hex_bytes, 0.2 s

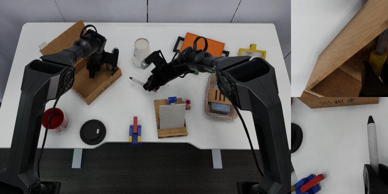R -3 782 378, -61 80 -1, 51 40 76, 10. L -225 834 485, -23 97 10, -8 9 -99, 16. Camera 857, -1 92 39, 100 1 0

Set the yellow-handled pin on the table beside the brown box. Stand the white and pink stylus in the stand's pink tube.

7BE8057A083680297FFFF7E78296D67E0800809FFF
